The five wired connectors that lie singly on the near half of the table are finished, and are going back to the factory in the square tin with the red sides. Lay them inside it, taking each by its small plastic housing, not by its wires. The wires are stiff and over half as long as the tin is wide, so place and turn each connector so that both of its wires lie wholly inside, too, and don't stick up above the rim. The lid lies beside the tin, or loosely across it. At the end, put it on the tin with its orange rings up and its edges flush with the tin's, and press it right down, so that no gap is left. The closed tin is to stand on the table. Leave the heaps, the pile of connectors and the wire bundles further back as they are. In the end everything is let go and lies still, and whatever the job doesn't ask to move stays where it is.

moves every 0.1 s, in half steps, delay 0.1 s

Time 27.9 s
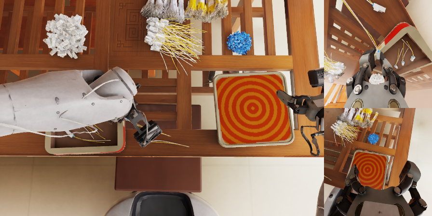C578 R586676306480559579597500525121e580670187 L466703290501600500421500438009e412590260

L357506566500558502491e483456487
L366504561500552504491e497456492
L376500554501544508491
L423500535502528504491
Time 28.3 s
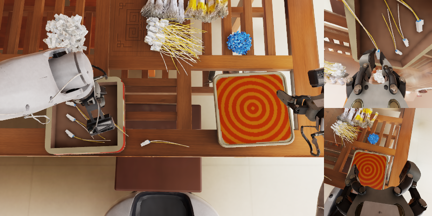C578 R586676306480559579597500525121e580670187 L443704301501600499404501471009e407585257

L454502521500516502491
L479500511500506500491
L492500505
hold
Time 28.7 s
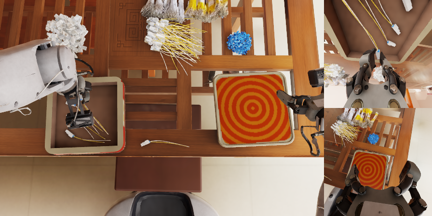C578 R586676306480559579597500525121e580670187 L434704305500600500402500481009e407585257

hold
L500526500
L500556500
L502560496
L504548496
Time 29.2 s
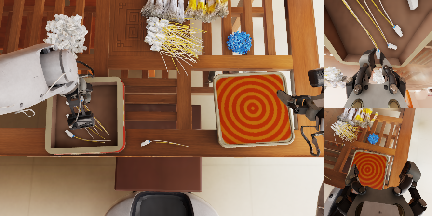C578 R586676306480559579597500525121e580670187 L434709305500600500402500481009e408588258

L504524500500500500514
L504510500500500500512
L504500502500500500510
hold
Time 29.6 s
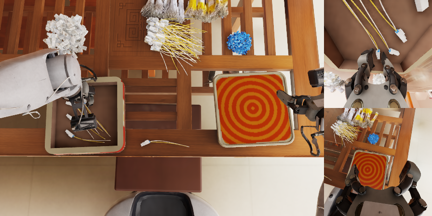C578 R586676306480559579597500525121e580670187 L434715305499600500402499481018e409592259

hold
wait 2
L506474496500496500500
L511448493500490500500
L540438477502460498500
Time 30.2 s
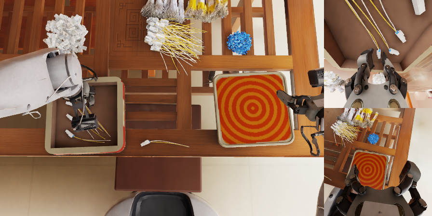C578 R586676306480559579597500525121e580670187 L435714304499600499402499480020e409591259

L565444458502434498500
L588468438498424496511
L590488438500420496511
L591500428498416498507
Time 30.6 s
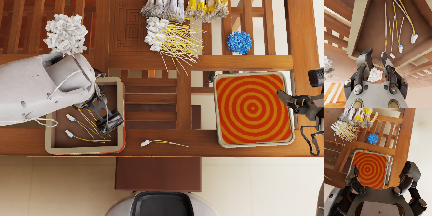C578 R586676306480559579597500525121e580670187 L447704297499600501422500438026e403589256

L592500422496408500500e531502516
L596500416496400502500e543502521
L596498408494396504500e543514521
L591500406492398503500
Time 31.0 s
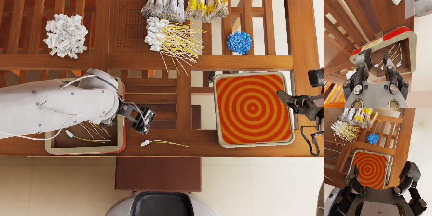C578 R586676306480559579597500525121e580670187 L461704289503600502458503409030e406592257

L588502412492414501500
L570512439496436500500
L559518452498448500500e526554508
L536526468498466500500e516550503
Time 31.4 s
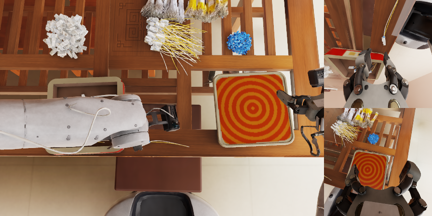C578 R586676306480559579597500525121e580670187 L479705273500600501527500404030e414598261

L524530478498484498500
L507520492500494500500
L502506496
hold
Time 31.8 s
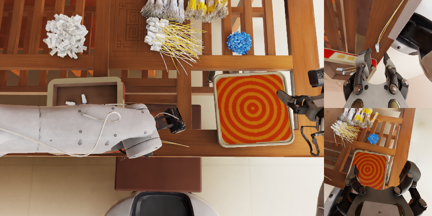C578 R586676306480559579597500525121e580670187 L483709269501600500538500408030e416605261

hold
L498522500
L498542500
L496544496
L498534498
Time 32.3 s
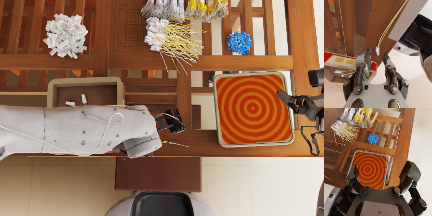C578 R586676306480559579597500525121e580670187 L483714270501600500538500408030e417607261

L498518500500500500469
L498508500500500500469
L498502500500500500481
L498502500500500500491
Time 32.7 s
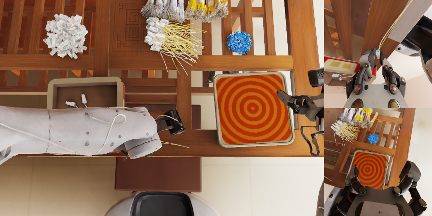C578 R586676306480559579597500525121e580670187 L483717270501600500538499408009e418609261

L498502500500500500491
L498502500500500500491
L498474502
L496446502500502502491
L470424532500526500491
L444420556502548498491e441444484
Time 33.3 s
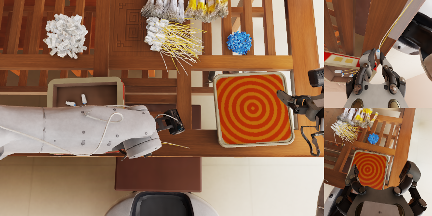C578 R586676306480559579597500525121e580670187 L482711269500600498533498406009e415605261

L408452588506562500491e434458475
L399486593502574500491
L389504599502574502491
L391504597502572502491
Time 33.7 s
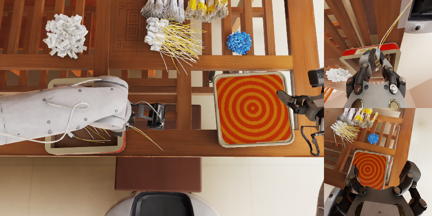C578 R586676306480559579597500525121e580670187 L466703285501600499482499402009e405598257

L406504582502560502491
L421504567502548500491
L449504545500534500491
L462502531500520500491
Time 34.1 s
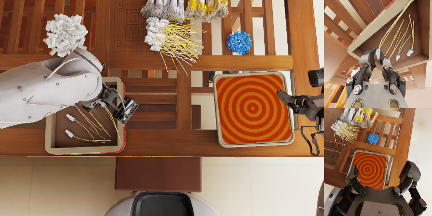C578 R586676306480559579597500525121e580670187 L449704300500600499442499418009e401598255

L485500515500510500491e508484505
L492498505e508484505
L500496502
hold
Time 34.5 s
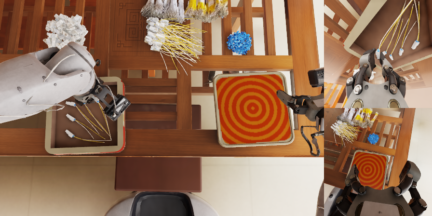C578 R586676306480559579597500525121e580670187 L445704303499600499437499422009e401597255

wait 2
L502528500
L502556500
L498562496
L498550496e529508514
